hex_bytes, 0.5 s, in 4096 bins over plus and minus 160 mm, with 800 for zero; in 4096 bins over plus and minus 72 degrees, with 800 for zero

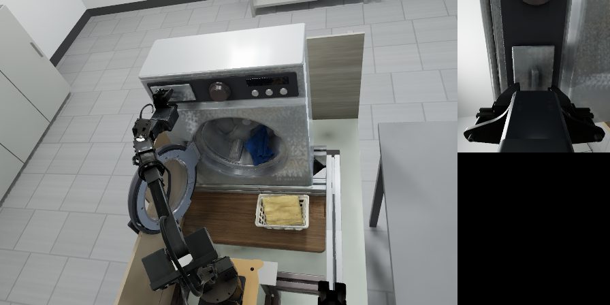R -261 497 581, 18 18 97, -2 98 -18, 33. Camera 927, -19 77 62, 97 24 0

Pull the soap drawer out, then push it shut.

8317F28768097FB7F8FFF
